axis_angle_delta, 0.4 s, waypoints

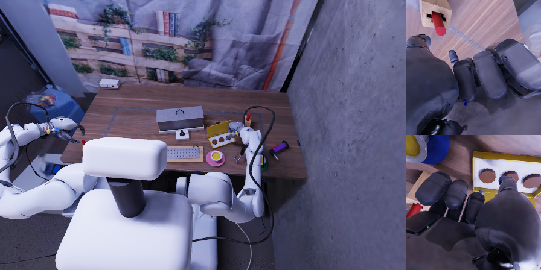R 565 -295 49, 3 17 -98, -99 16 0, 41, tips -53 -138 241, -48 -187 240, -19 -135 144, 4 -133 147, 21 -137 140. L 378 535 169, 4 9 -100, 100 -8 3, 39, tips -83 142 217, -83 190 217, -35 142 114, -14 141 109, 7 145 107. Camera -238 -211 1100, 60 6 -80, 10 -100 0

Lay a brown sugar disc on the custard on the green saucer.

right position: 0.8 -0.6 -2.7; rotation: -0.81 0.32 -0.48 0.1; gripper: 4.3; thumb: 0.0 -0.1 0.0; index: 0.0 0.0 0.0
left rotation: -0.84 -0.07 -0.54 0.1; gripper: 4.0; thumb: 0.0 0.0 0.0; index: 0.0 0.0 0.0; middle: 0.0 0.0 0.0
